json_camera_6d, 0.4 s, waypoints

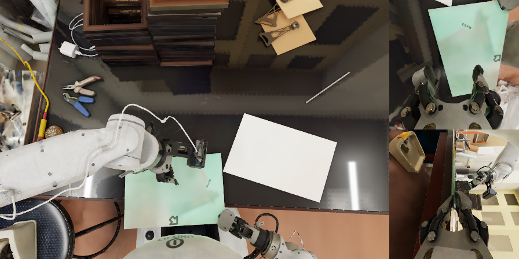R 78 263 728, -89 -45 10, -1 -20 -98, 3. L -51 103 696, 38 31 87, -9 95 -30, 85. Camera 775, 0 -19 -98
{"right": {"position": [0.078, 0.263, 0.728], "rotation": [-0.464, 0.869, -0.174, -0.006, -0.200, -0.980], "gripper": 0.003}, "left": {"position": [-0.051, 0.103, 0.696], "rotation": [0.922, -0.036, -0.385, -0.089, 0.949, -0.302], "gripper": 0.085}}

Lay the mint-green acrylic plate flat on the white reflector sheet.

{"right": {"position": [0.081, 0.261, 0.717], "rotation": [-0.464, 0.869, -0.173, -0.003, -0.197, -0.980], "gripper": 0.000}, "left": {"position": [-0.051, 0.102, 0.696], "rotation": [0.923, -0.037, -0.384, -0.088, 0.949, -0.302], "gripper": 0.085}}
